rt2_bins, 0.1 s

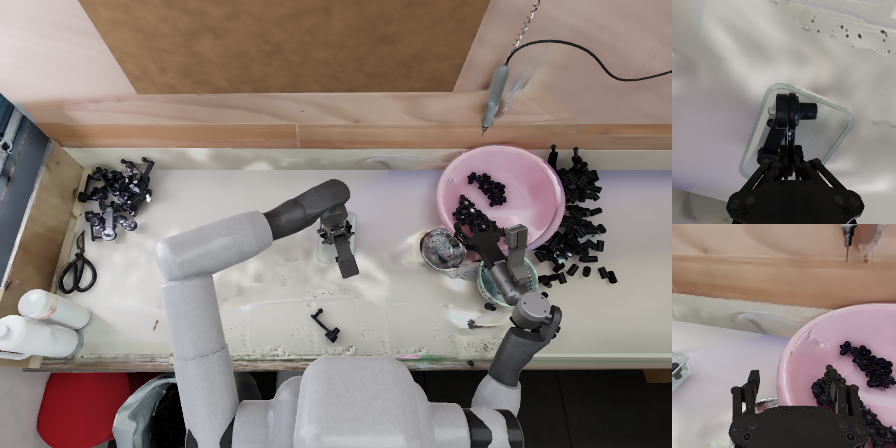R 468 -319 196, 92 29 -26, 29 -96 -2, 72. L 451 18 94, 4 -10 -99, -28 95 -11, 6. Camera 64 41 1126, 39 -1 -92, 1 -100 2

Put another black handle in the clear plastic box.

0 128 128 128 128 128 128 0 130 129 128 127 128 130 255
